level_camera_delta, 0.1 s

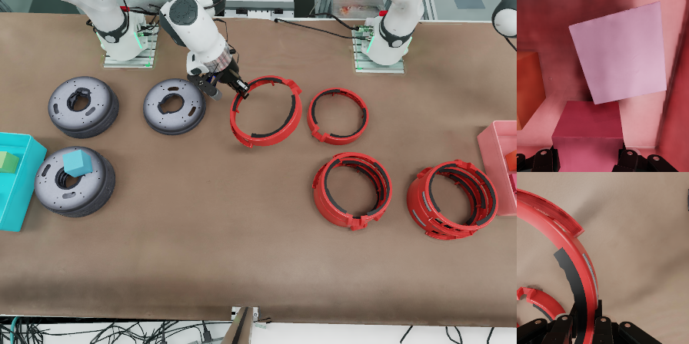R -47 864 568, 34 94 2, -69 24 68, 18. L 882 1000 304, -30 95 1, 1 1 -100, 54. Camera 1056, 0 95 33, 100 0 0

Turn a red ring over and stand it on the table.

R517412507512531470482 L500505494499501500521
